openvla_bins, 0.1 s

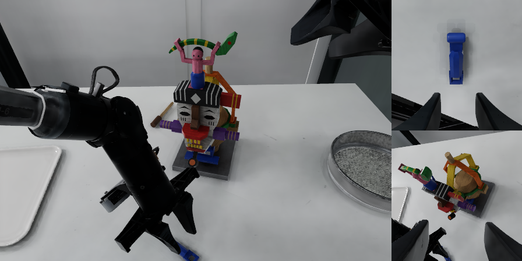R 142 -103 302, -42 11 90, 90 18 40, 50. L -24 173 439, 42 85 33, 60 -53 60, 33. Camera 470, -1 -76 -65

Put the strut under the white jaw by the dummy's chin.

128 128 128 128 128 128 128 130 133 129 128 129 128 86
